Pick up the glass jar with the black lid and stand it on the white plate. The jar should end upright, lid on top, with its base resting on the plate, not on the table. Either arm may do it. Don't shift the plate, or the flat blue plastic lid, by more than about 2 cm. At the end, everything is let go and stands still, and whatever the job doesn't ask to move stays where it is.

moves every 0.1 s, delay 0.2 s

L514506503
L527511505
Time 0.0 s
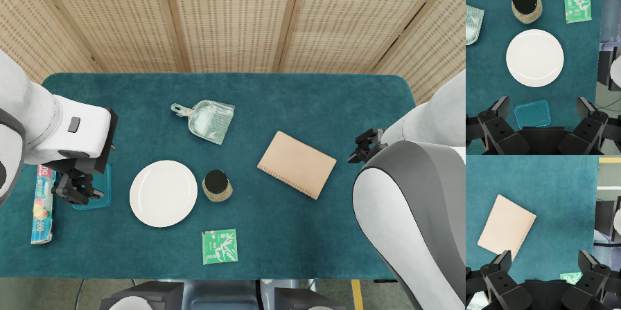C568 R559615279499600500496500400085e557530161 L437614284500600499496499400085e432530166

L532514506
L529514507
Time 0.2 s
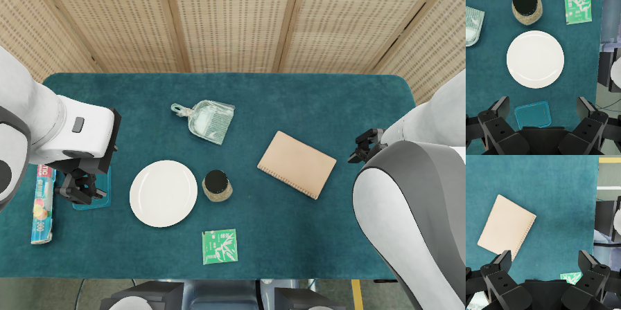C568 R559615279499600500496500400085e557530161 L440615285500600500496500400085e432529167

L528513507
L532515507
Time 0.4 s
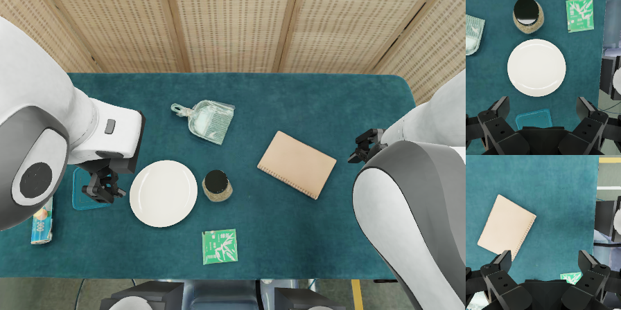C568 R559615279499600500496500400085e557530161 L447618286500600499496499400085e432528170

L532516507
L531516507
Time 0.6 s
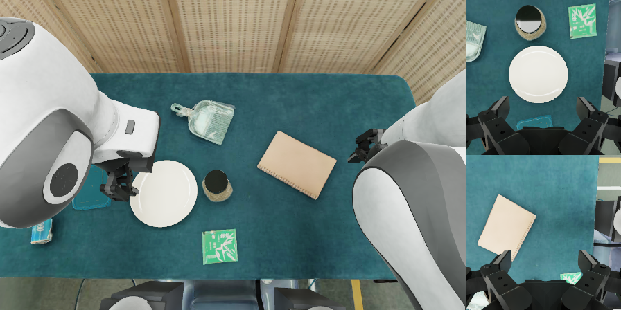C568 R559615279499600500496500400085e557530161 L453621287500600500496500400085e432527173

L531516506
L530518506
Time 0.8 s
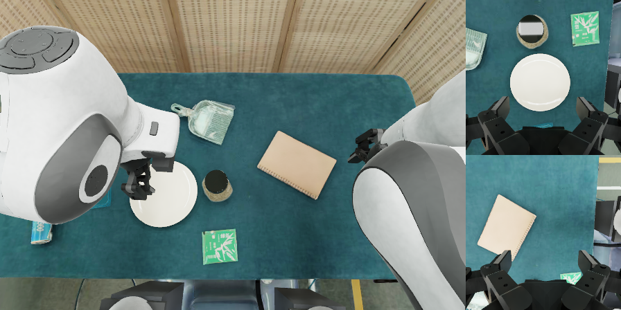C568 R559615279499600500496500400085e557530161 L459624288500600500496500400085e433525177

L529519507
L529520507
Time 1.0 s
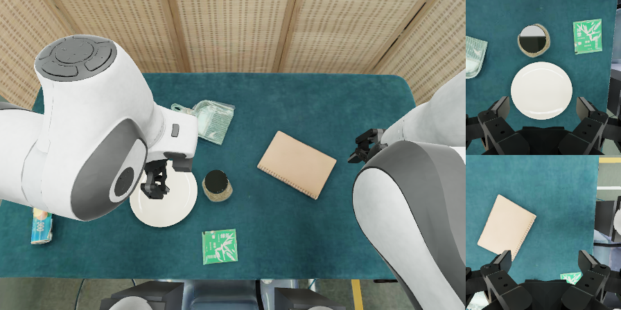C568 R559615279499600500496500400085e557530161 L465628289500600500496500400085e434524181

L529521506
L527522506
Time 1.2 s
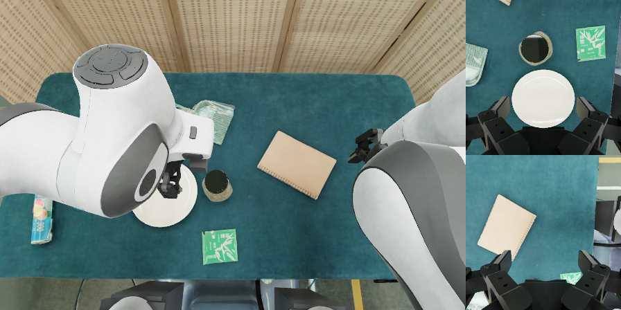C568 R559615279499600500496500400085e557530161 L470631290500600500496500400085e435523185

L525523506
L522525506
